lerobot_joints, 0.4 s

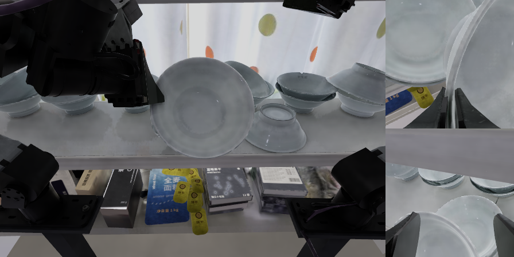R joints 100 34 55 -17 69 14, 126 -130 392, 86 51 2, 50 -81 -30, 59. L joints -92 49 44 -32 -54 -47, 116 69 227, 79 -49 -35, -43 -87 25, 5. Camera -241 -10 408, 81 3 -59, 3 -100 -1
{"right_j1.pos": 99.9, "right_j2.pos": 34.2, "right_j3.pos": 54.6, "right_j4.pos": -16.8, "right_j5.pos": 68.8, "right_j6.pos": 14.4, "right_grip.pos": 68, "left_j1.pos": -91.6, "left_j2.pos": 48.8, "left_j3.pos": 43.8, "left_j4.pos": -31.8, "left_j5.pos": -53.9, "left_j6.pos": -46.8, "left_grip.pos": 6}

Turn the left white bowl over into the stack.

{"right_j1.pos": 93.3, "right_j2.pos": 28.9, "right_j3.pos": 40.9, "right_j4.pos": -5.0, "right_j5.pos": 74.6, "right_j6.pos": 27.2, "right_grip.pos": 69, "left_j1.pos": -89.7, "left_j2.pos": 51.2, "left_j3.pos": 43.5, "left_j4.pos": -38.0, "left_j5.pos": -58.5, "left_j6.pos": -81.9, "left_grip.pos": 0}
